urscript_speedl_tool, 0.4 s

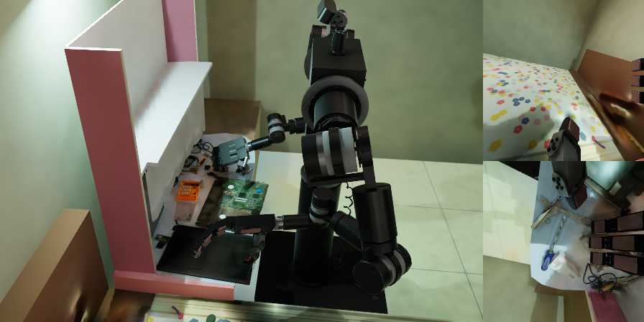R -41 1330 1868, -25 90 -35, -64 12 76, 61, tips -24 91 162, -17 149 175, -26 176 156, -24 196 129. L -8 1139 1069, -53 84 6, 64 36 68, 122, tips -34 -91 164, 70 -223 214, 66 -250 188, 62 -267 155. Camera 1361, 0 56 83, 100 0 0

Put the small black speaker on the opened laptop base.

speedl(in_tool([0.035, 0.038, 0.012, 0.00, 0.00, 0.00]), a=5) # right
rq_move(122) # right
set_thumb([0.000, 0.000, 0.000]) # right
set_index([0.000, 0.000, 0.000]) # right
set_middle([0.000, 0.000, 0.000]) # right
set_ring([0.000, 0.000, 0.000]) # right
speedl(in_tool([0.000, 0.000, 0.000, 0.00, 0.00, 0.00]), a=5) # left
rq_move(0) # left
set_thumb([0.000, 0.000, 0.000]) # left
set_index([0.000, 0.000, 0.000]) # left
set_middle([0.000, 0.000, 0.000]) # left
set_ring([0.000, 0.000, 0.000]) # left
